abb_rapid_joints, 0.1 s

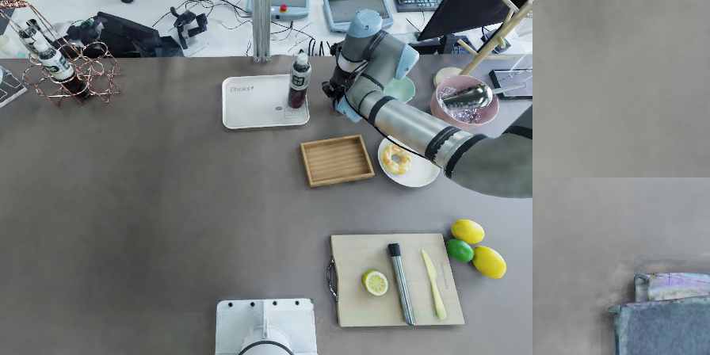R joints 54 -24 18 -54 124 46, 774 -272 19, 0 0 -100, 0 -100 0, 9. L joints -88 -86 -97 -89 -130 -2, 466 835 228, -1 11 -99, -1 -99 -11, 88. Camera 175 -4 810, 36 -1 -93, -2 -100 0
T_ROB_R: MoveAbsJ [54.3,-24.4,18.2,-53.6,124.3,45.8], vmax, fine, tool0;
T_ROB_R: g_MoveTo 9.3;
T_ROB_L: MoveAbsJ [-87.8,-86.4,-97.2,-88.8,-129.7,-2.2], vmax, fine, tool0;
T_ROB_L: g_MoveTo 87.8;

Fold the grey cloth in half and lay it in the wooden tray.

T_ROB_R: MoveAbsJ [55.3,-27.8,27.7,-60.3,124.8,44.6], vmax, fine, tool0;
T_ROB_R: g_MoveTo 0.5;
